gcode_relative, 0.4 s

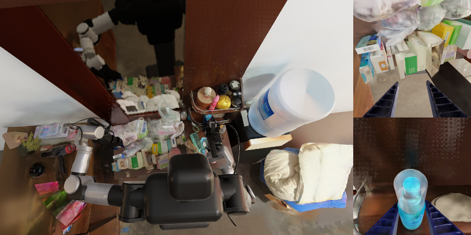R 449 -214 182, 96 6 -27, 6 -100 0, 40. L 274 382 172, -12 -28 -95, 17 -95 26, 46. Camera 73 16 1331, 32 -1 -95, -6 -100 -1

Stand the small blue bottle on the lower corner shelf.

T1 G91 G1 X0.2 Y0.0 Z-7.4 A-0.1 B2.6 C-0.1 S29.4
T2 G91 G1 X0.0 Y0.0 Z0.0 A0.0 B0.0 C0.0 S44.6
